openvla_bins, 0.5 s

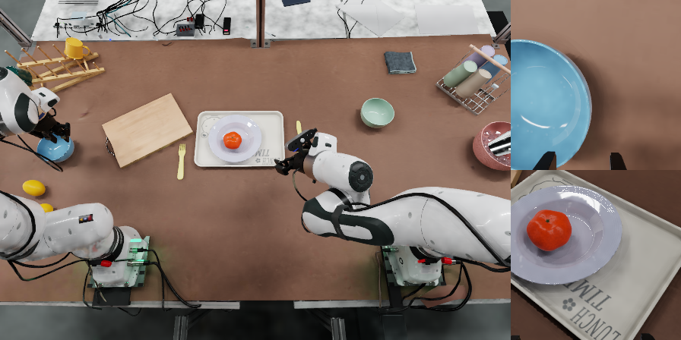R 103 -52 924, -39 -20 90, 79 -58 21, 80. L -747 -119 1030, -14 38 91, 97 -12 20, 38. Camera 1040, -1 -36 -93

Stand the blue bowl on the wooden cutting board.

128 128 128 128 128 128 228 121 129 161 128 128 128 108
